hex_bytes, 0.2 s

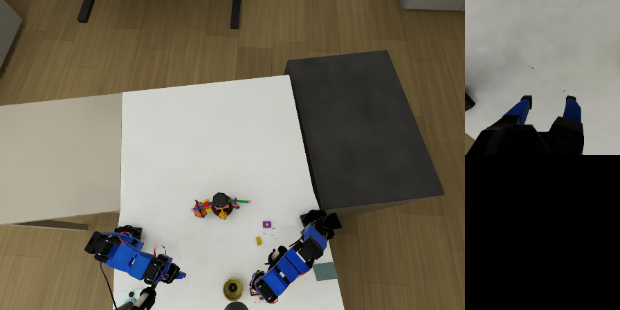R 70 846 -106, 2 100 2, 83 0 -56, 22. L -186 801 -75, 3 100 -2, 86 -4 -51, 45. Camera 894, -1 94 33, 100 1 0

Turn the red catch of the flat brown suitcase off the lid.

81285D7E680B7E98A1CB8800800800800800800998
